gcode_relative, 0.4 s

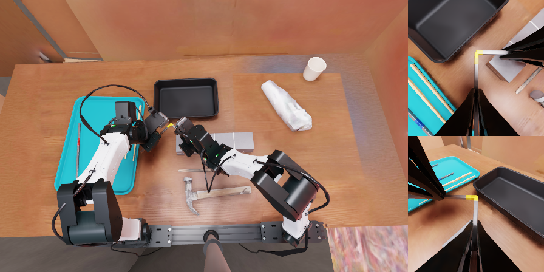R 353 117 81, 59 59 -55, 71 -71 0, 6. L 343 207 97, 32 -34 -89, -70 -71 2, 7. Camera 30 30 913, 35 0 -94, -3 -100 -1

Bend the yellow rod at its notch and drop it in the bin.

T1 G91 G1 X-1.3 Y-0.2 Z1.2 A0.3 B0.0 C0.2 S34.9
T2 G91 G1 X0.1 Y0.1 Z-0.3 A-0.1 B0.1 C0.0 S0.0
